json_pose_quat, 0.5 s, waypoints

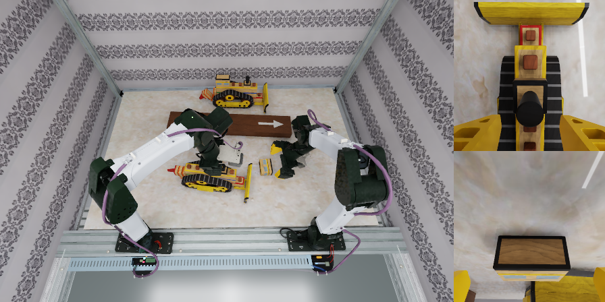R 290 -190 47, -1 50 -87, -100 -7 -2, 93. L 228 33 166, -3 -26 -97, -99 15 -1, 44. Camera -102 2 848, 49 1 -87, -1 -100 -1
{"right": {"position": [0.290, -0.190, 0.047], "rotation": [0.183, -0.708, 0.658, 0.180], "gripper": 0.093}, "left": {"position": [0.228, 0.033, 0.166], "rotation": [0.098, 0.644, -0.753, 0.088], "gripper": 0.044}}

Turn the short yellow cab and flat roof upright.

{"right": {"position": [0.285, -0.173, 0.014], "rotation": [0.180, -0.702, 0.663, 0.187]}, "left": {"rotation": [0.099, 0.644, -0.753, 0.088]}}
